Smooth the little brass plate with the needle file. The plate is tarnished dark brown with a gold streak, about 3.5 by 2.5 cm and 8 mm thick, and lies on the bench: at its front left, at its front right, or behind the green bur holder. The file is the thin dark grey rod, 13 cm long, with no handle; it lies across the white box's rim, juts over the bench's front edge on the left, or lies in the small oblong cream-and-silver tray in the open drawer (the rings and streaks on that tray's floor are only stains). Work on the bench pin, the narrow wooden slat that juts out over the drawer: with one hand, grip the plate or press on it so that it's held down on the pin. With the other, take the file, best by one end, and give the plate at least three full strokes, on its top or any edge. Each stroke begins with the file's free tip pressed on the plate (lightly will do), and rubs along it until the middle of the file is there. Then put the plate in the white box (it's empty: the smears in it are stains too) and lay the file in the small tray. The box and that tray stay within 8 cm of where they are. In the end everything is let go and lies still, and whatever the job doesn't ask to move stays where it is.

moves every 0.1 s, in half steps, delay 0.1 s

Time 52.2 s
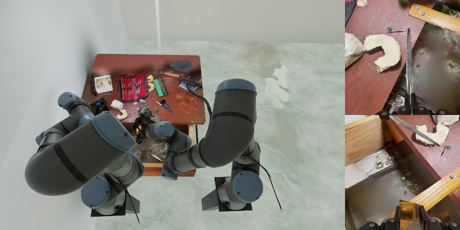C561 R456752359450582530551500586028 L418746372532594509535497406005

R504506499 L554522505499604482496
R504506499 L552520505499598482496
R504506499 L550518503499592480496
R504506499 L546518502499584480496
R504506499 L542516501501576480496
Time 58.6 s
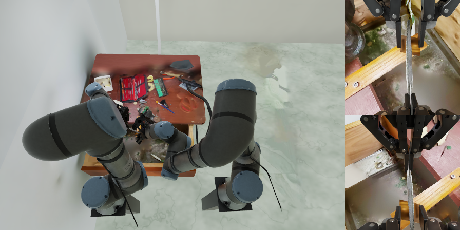C561 R456752359450582530551500586027 L442756368537590478450499413005

R504506499 L529494485
R504506499 L522496488
R504506499 L505494497
R504506499 L489494506
R504506499 L475492514
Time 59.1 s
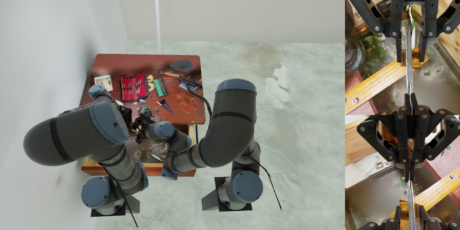C561 R456752359450582530551500586027 L445755366537590478450499413005

R504506499 L468492519
R504506499 L464496522502500502496
R504506499 L459498523503500505496
R504506499 L457500523505500507496
R504506499 L455502525505500509496
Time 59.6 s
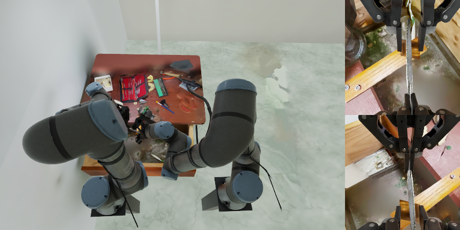C561 R456752359450582530551500586027 L440754369536591479450500413005

R504506499 L455502527507500509496
R504506499 L455504527507500509496
R504506499 L455504527507500509496
R504506499 L457504525507500509496
R504506499 L468512519505500507496
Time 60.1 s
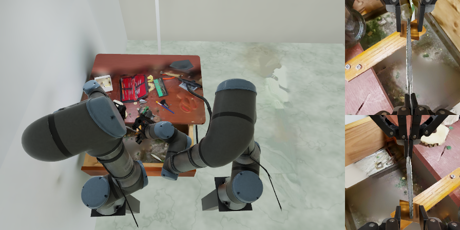C561 R456752359450582530551500586027 L434755373531593482450500414005

R504506499 L480522513
R504506499 L491520507
R504506499 L498516500
R504506499 L512508492
R504506499 L523502486
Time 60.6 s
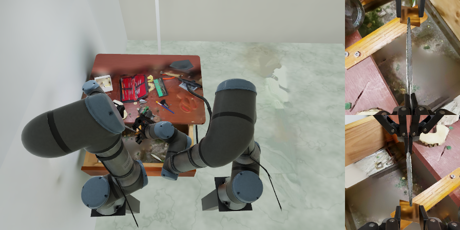C561 R456752359450582530551500586027 L432757374530594483450500414005

R504506499 L532498481
R504506499 L536494478
R504506499 L541492477
R504506499 L541492477
R504506499 L543492475
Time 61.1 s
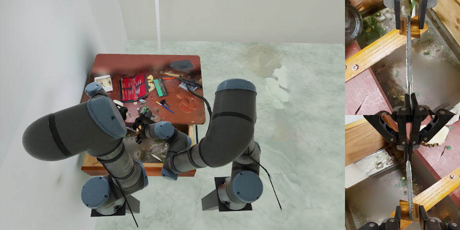C561 R456752359450582530551500586027 L437757371530594483450500414005

R504506499 L541492477
R504506499 L541492477
R504506499 L541492477
R504506499 L536492480
R504506499 L529494485
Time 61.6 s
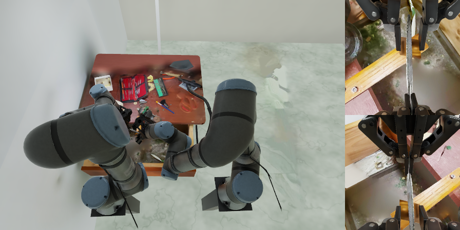C561 R456752359450582530551500586027 L443756368529594483450500414005

R504506499 L522494488
R504506499 L504496499
R504506499 L489494506
R504506499 L475494514
R504506499 L469494517
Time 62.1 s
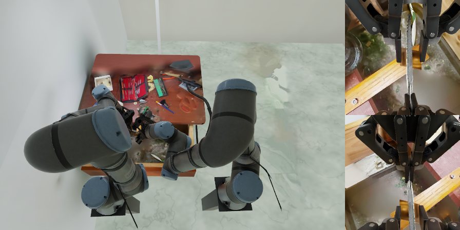C561 R456752359450582530551500586027 L445755367530594483450500414005

R504506499 L464498520
R504506499 L462502522501500504496
R504506499 L459504523
R504506499 L457506525503500507496
R504506499 L455508527505500507496
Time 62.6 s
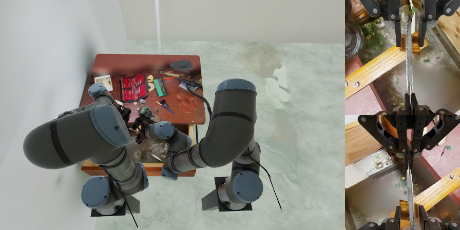C561 R456752359450582530551500586027 L439755370528594483450500414005

R504506499 L455508527505500507496
R504506499 L455508527505500507496
R504506499 L457508525505500507496
R504506499 L468516519503500507496
R504506499 L480524511
